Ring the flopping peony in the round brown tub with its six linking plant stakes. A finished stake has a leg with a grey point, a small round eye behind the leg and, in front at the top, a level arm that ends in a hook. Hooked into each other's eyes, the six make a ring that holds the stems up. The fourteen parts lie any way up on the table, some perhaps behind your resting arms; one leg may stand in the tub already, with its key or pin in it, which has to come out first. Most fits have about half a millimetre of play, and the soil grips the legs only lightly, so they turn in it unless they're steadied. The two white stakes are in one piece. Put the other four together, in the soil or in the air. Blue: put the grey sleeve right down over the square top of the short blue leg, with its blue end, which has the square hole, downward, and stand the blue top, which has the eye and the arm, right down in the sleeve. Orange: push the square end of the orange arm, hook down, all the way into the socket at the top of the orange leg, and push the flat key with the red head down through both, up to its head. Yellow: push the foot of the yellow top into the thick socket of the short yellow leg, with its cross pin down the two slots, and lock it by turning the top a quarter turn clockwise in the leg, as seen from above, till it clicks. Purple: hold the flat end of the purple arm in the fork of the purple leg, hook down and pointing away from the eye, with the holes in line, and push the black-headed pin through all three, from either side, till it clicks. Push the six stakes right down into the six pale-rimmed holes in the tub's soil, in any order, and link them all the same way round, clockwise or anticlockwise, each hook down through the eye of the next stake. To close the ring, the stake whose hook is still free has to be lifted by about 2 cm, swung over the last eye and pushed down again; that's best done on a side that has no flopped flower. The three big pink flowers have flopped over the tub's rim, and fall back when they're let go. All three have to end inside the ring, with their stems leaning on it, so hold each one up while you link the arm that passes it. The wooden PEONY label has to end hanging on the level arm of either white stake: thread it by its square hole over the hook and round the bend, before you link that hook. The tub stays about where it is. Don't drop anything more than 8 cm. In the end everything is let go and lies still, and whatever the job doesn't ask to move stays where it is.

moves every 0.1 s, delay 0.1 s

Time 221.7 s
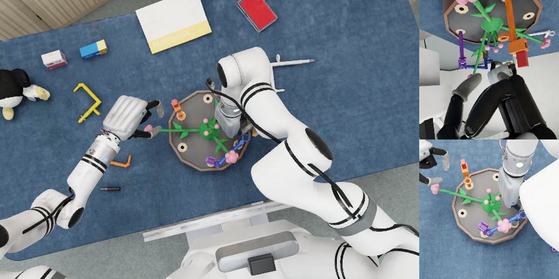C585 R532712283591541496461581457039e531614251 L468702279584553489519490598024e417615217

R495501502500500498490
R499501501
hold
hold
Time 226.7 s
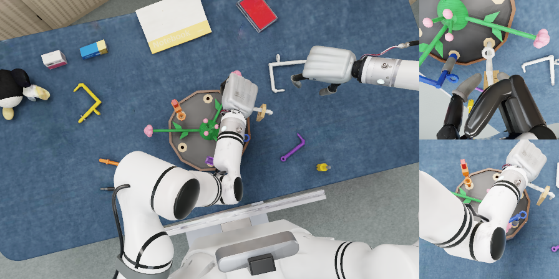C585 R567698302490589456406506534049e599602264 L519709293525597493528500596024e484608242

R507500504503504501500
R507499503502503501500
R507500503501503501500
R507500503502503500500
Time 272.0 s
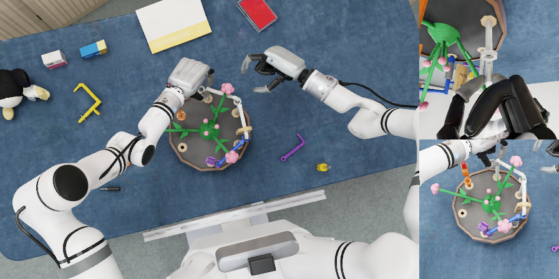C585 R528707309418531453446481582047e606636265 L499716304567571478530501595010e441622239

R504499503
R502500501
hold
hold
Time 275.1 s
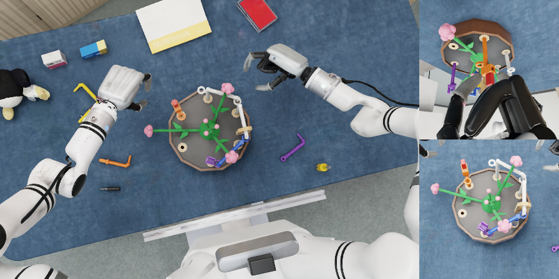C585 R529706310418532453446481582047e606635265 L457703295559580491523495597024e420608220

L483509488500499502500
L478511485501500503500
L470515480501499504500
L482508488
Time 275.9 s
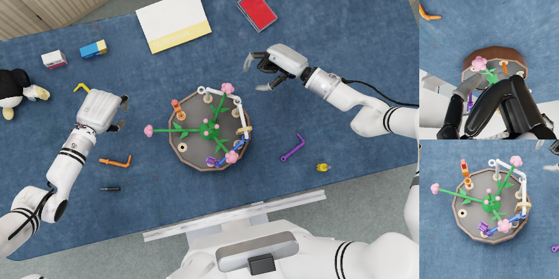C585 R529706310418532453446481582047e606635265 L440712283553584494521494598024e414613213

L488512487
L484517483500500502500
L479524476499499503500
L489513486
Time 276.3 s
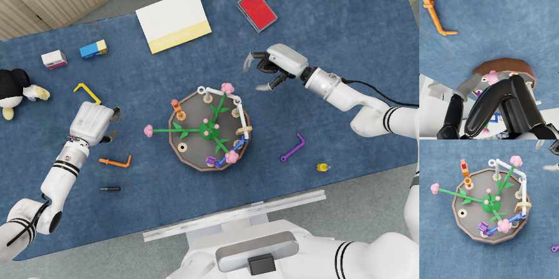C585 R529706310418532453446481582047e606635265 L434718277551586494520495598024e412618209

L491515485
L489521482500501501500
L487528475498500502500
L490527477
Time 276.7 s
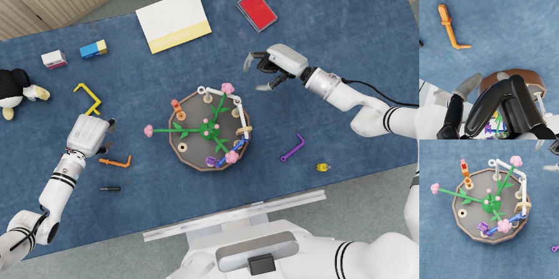C585 R529706310418532453446481582047e606635265 L429726270549587493520496598024e410624206

L491527477499500502500
L492526478
L495516486
L496513489499501500500
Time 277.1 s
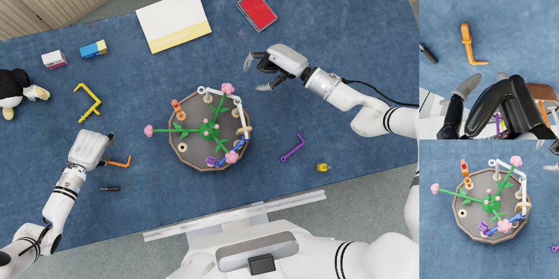C585 R529706310418532453446481582047e606635265 L425736261547588492520497598024e409633203

L496513489
L496514488499500501500
L497511490
L497508493
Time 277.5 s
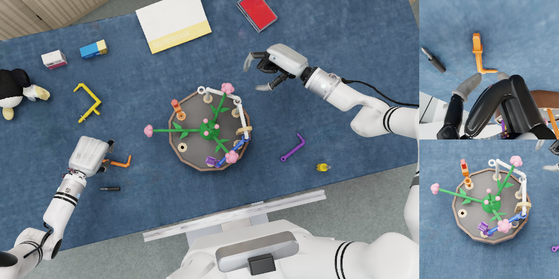C585 R529706310418532453446481582047e606635265 L423741257547588492521498598024e409637201

L498507494
L499506495499500501500
L499506494
L498506494
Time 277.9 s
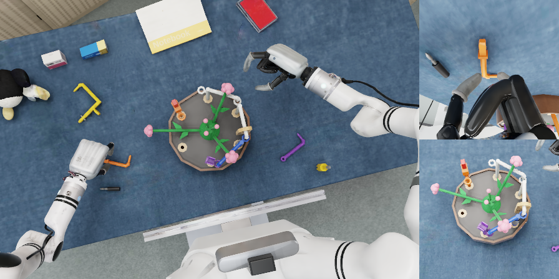C585 R529706310418532453446481582047e606635265 L423743255546588491521499598024e409639200

L497506494
L499503497
L500501498
hold
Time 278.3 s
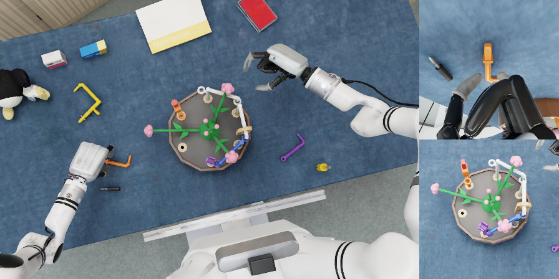C585 R529706310418532453446481582047e606635265 L422745254546588491521499598024e409641199

hold
L501503499500501500496
L501506498
L501506498
L501506499
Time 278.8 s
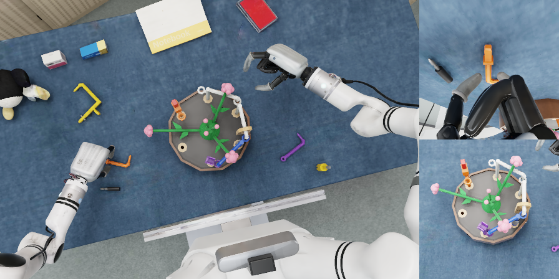C585 R529706310418532453446481582048e606635265 L422746254546588491522499598024e410642199

L501507500
L501506499
L501506499
L500507500
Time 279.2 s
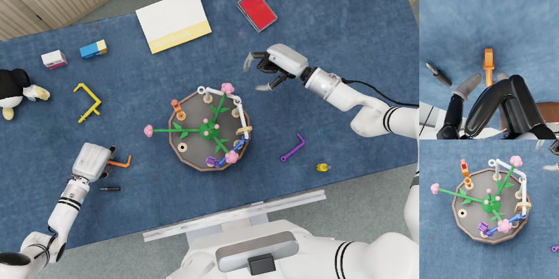C585 R529706310418532453446481582048e606635265 L422749253546588491522499598024e410645199

L501506499
L501505499
L500505500
L500504500
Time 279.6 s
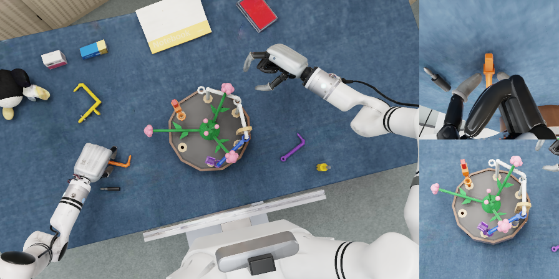C585 R529706310418532453446481582048e606635265 L422751253546588491522499598024e411647199

L501503499
hold
hold
hold
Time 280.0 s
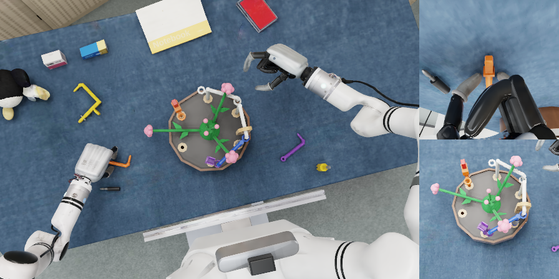C585 R529706310418532453446481582048e606635265 L423752253546588491522499598024e411648199

hold
L499501500500500500477
L500502500500500500477
hold
hold
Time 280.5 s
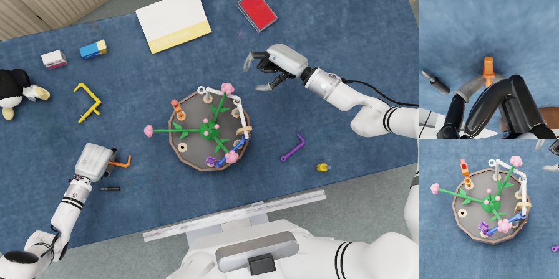C585 R529706310418532453446481582048e606635265 L423752253546588491522499598009e411648199

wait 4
L500489500
L500478500
L497471502
L497471502
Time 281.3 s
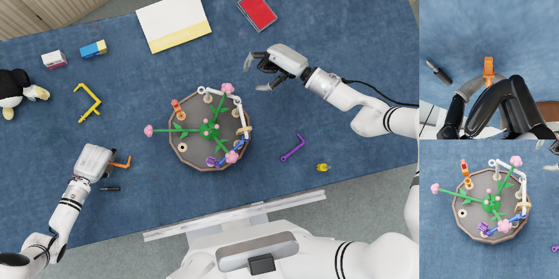C585 R529706310418532453446481582048e606635265 L423747253546588490522499598009e410643199

L498483502
L498494503
hold
hold
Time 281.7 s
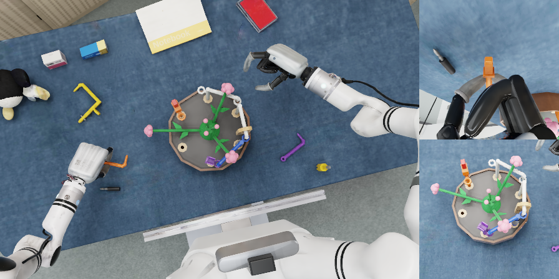C585 R529706310418532453446481582048e606635265 L423741253546588490522499598009e408637199

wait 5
R485487495499501498479
R470474491499502496479
R461464489498502496492
R463467489497503495500
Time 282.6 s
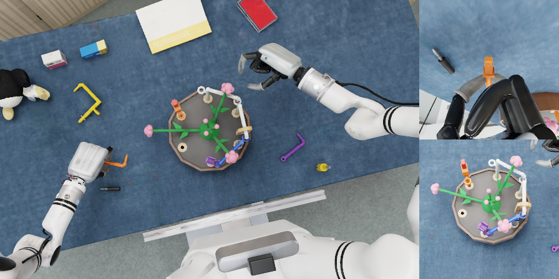C585 R522700308419536455446483583032e605627266 L423741253546588491522499598009e408637199

R464475489497503496500
R465483489497503496500
R471490490497502496500
R470499490497502497500
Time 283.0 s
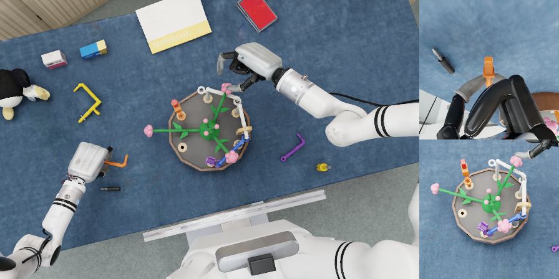C585 R508691304420541457449489585032e598617269 L423741253546588491522499598009e408637199

R468508490497503496500
R468511488497502497500
R471514489498502497500
R474518492499502496500
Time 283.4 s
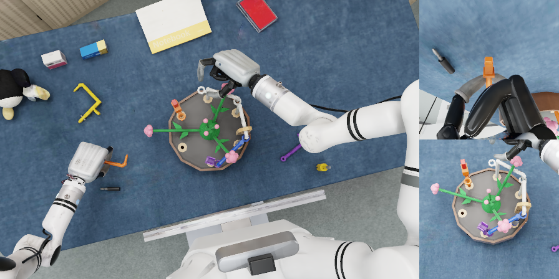C585 R496694301421545459451494587032e585616272 L423741253546588491522499598009e408637199

R477517492498501497500
R484512494499501498500
R487510496499501498500
R488509496
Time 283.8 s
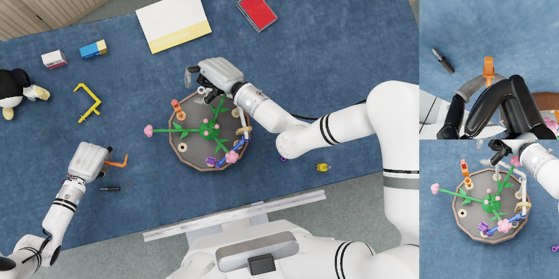C585 R488700298422548460453498588031e575619272 L423741253546588491522499598009e408637199

R489508496499501499500
R491506496
R492504497
R494505497500500499500
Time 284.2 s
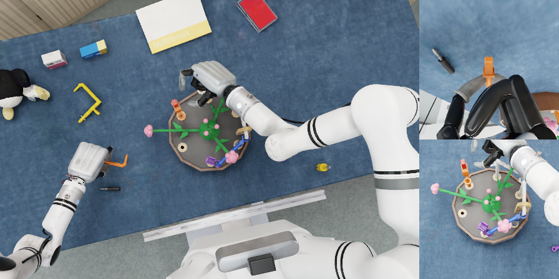C585 R485702297422548460454499589031e570621272 L423741253546588491522499598009e408637199

R494505497
R493504497
R494504498500500499500
R496502498
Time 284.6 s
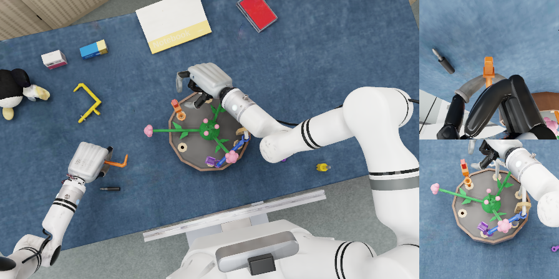C585 R483704296423550460454499589031e568623272 L423741253546588491522499598009e408637199

R498500499
hold
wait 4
R497502498
R495504496500501501500
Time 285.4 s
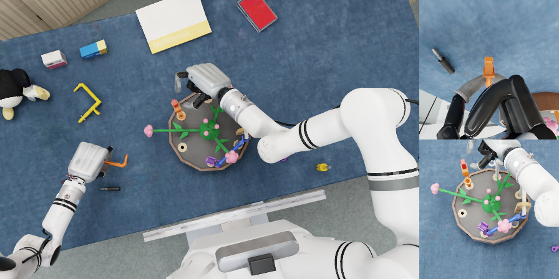C585 R482705296423550461454500589031e567623272 L423741253546588491522499598009e408637199

R497503497
R497503498
R496503499
R497502498
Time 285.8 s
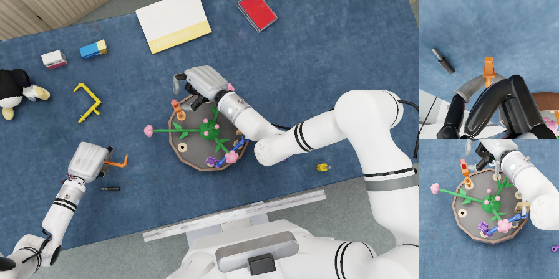C585 R480706295422549461455499589031e565625272 L423741253546588491522499598009e408637199

R497502498
R495503498
R496502498
R497502499
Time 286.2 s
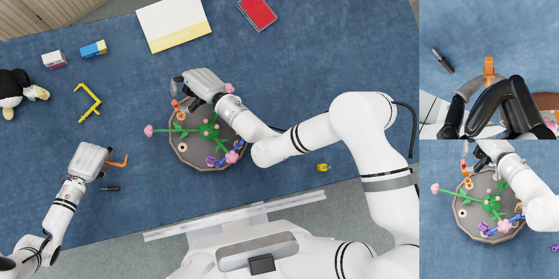C585 R479707294422549461455499589031e564626271 L423741253546588491522499598009e408637199

R496503499
R496502498
R497501498
R497502499
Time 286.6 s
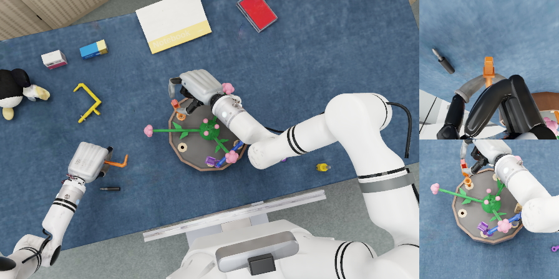C585 R477708293422549461455499589031e562627271 L423741253546588491522499598009e408637199

R497502498
R498501499
hold
hold
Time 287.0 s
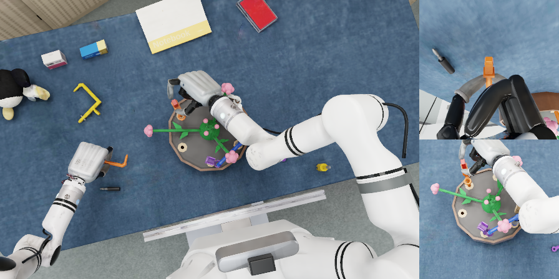C585 R477709293422549461455499589031e562628271 L423741253546588491522499598009e408637199

hold
hold
R499500500501501500471
R500500500501501500471
R500500499500500500490
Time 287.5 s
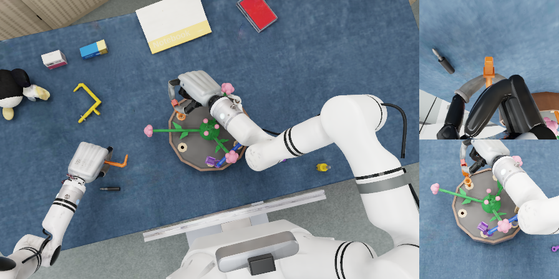C585 R476709293422550462456499590015e561628270 L423741253546588491522499598009e408637199

R500500500500500500490
R500500500500500500490
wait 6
R500499501
R500498501
R500498501
R499498500
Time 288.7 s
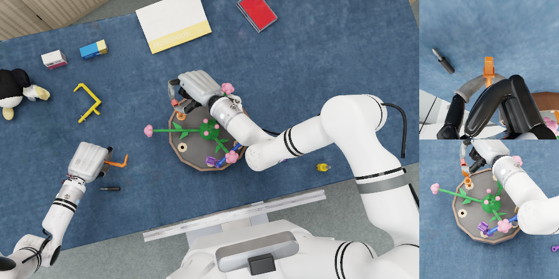C585 R476708293422550462456499590015e561628270 L423741253546588491522499598009e408637199

R499497500
R499497500
R500495500
R500493499
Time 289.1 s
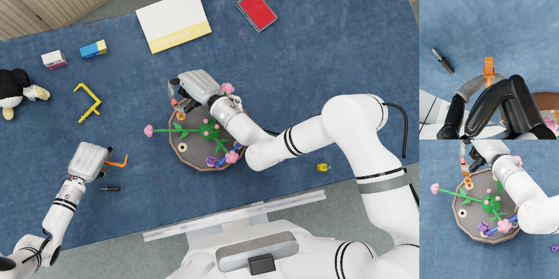C585 R476707293422549462456499590015e561627271 L423741253546588491522499598009e408637199

R499494500
R499494500
R500493500
R500494500
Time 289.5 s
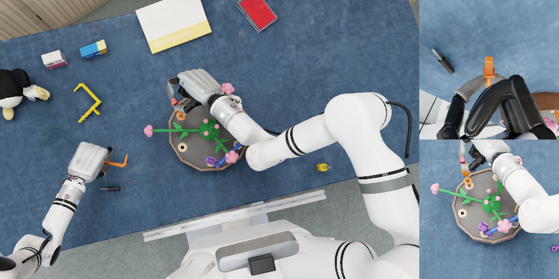C585 R476705293422549462456499590015e562625271 L423741253546588491522499598009e408637199

R500494500
R499493500
R499493500
R499494500
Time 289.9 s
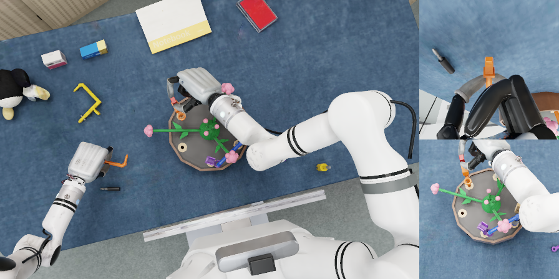C585 R476702293422549462456499590015e562623271 L423741253546588491522499598009e408637199

R500493500
R500494500
R499495500
R499495499
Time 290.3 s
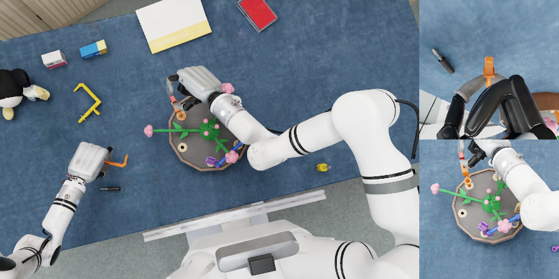C585 R476700293422549462456498590015e562621271 L423741253546588491522499598009e408637199

R499496499
hold
hold
hold
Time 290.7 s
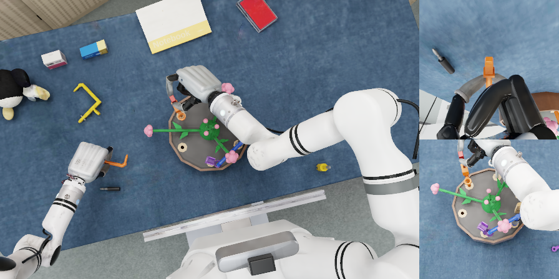C585 R476699293422549462456499590015e563619271 L423741253546588491522499598009e408636199

R512491501 L503496507497495495497
R524482503501500500490 L507492514493490491497
R520485505 L505493513495493494497
R520485505 L504494511496494494497
R525481504502501500491 L505494511494492492497
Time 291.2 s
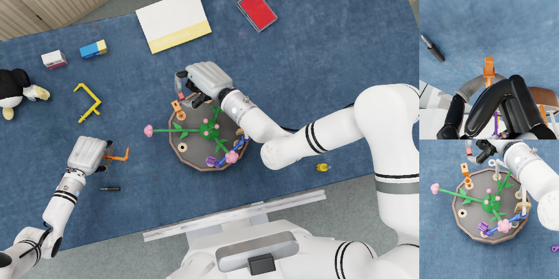C585 R483693294422550462455498589015e569614271 L425739257555583490512505599009e409633202

R527480506 L505493513495493493497
R528483505 L505493513495492493497
R532485506502501500491 L507493513494491492497
R531488505 L506493513495493492497
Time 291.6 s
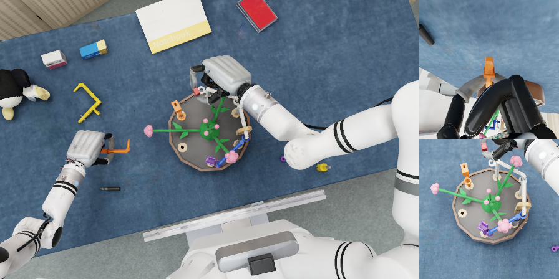C585 R494686295422550464456496590015e579607270 L427736262566575491501512599009e410629206

R531495505502501500491 L506494512495493492497
R534502505 L505494513494492493497
R534506505502501500491 L506493513495492493497
R531511504 L507492515494491492497
